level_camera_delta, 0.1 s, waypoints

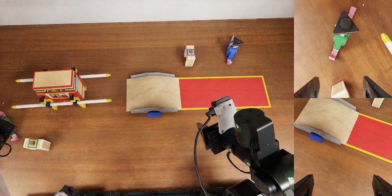R 183 586 154, -28 74 61, 91 1 41, 65. L -455 646 136, -40 87 30, 48 -9 88, 49. Camera 793, 0 93 36, 100 0 0

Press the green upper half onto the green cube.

R500500500499499500501 L480500500510539523501
